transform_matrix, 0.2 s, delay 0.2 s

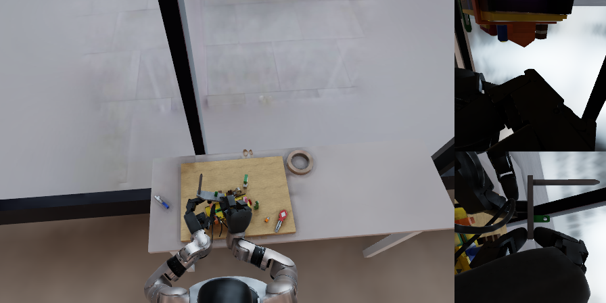R 335 5 177, 85 50 -16, 28 -18 94, 8, tips -10 70 123, -10 86 122, -47 34 57. L 329 57 159, 75 -63 19, 65 76 -4, 32, tips 26 57 121, 30 98 126, 51 33 44. Camera -41 -21 1173, 49 0 -87, -3 -100 -2
right matrix: -0.439 0.282 0.853 0.335 0.850 -0.177 0.496 0.005 0.291 0.943 -0.162 0.177; gripper: 0.008; thumb: -0.010 0.070 0.123; index: -0.010 0.086 0.122; middle: -0.047 0.034 0.057
left matrix: 0.119 0.653 0.748 0.329 -0.159 0.756 -0.634 0.057 -0.980 -0.044 0.194 0.159; gripper: 0.032; thumb: 0.026 0.057 0.121; index: 0.030 0.098 0.126; middle: 0.051 0.033 0.044

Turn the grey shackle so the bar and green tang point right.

right matrix: -0.439 0.283 0.853 0.335 0.850 -0.178 0.496 0.005 0.292 0.943 -0.163 0.177; gripper: 0.000
left matrix: 0.118 0.654 0.747 0.337 -0.163 0.755 -0.635 0.049 -0.979 -0.047 0.196 0.162; gripper: 0.023; thumb: 0.025 0.061 0.120; index: 0.029 0.095 0.125
